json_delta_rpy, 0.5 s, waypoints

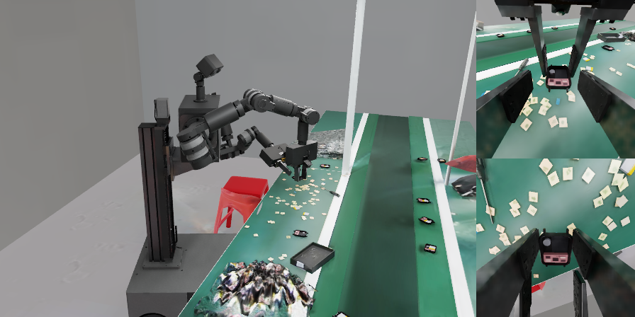R 522 -145 85, 0 1 -100, -79 -61 0, 37. L 496 -104 99, 56 -71 -42, -78 -62 1, 53. Base. Head -21 47. Camera 225 -1918 824, 1 94 -34, 100 -1 0

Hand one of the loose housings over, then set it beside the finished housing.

{"right": {"position": {"x": 0.0, "y": 0.0, "z": -0.1}, "grip": 0.30}, "left": {"position": {"x": 3.5, "y": -14.4, "z": -16.9}, "rotation": {"roll": 1.0, "pitch": -0.3, "yaw": -0.7}, "grip": 0.61}, "head": {"pan": 0.1, "tilt": -0.1}}
